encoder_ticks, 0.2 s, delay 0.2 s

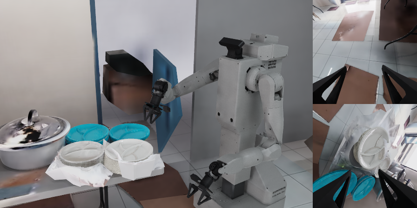R joints -55 -29 47 99 43 -25 85, 686 -41 212, 51 21 -83, 76 33 56, 69. L joints -6 8 0 -97 0 40 0, 596 285 -155, 78 8 -62, -2 -99 -15, 89. Torso joints -450. Base. Camera 1519 1411 922, -49 -80 -34, -85 52 0
1417,1722,2580,3172,2542,1764,3018,69,1983,2144,2044,947,2045,2503,2049,89,-450,0,0,2048

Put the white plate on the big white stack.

1417,1722,2581,3169,2542,1764,3021,70,1983,2144,2044,947,2045,2503,2049,89,-450,0,0,2048
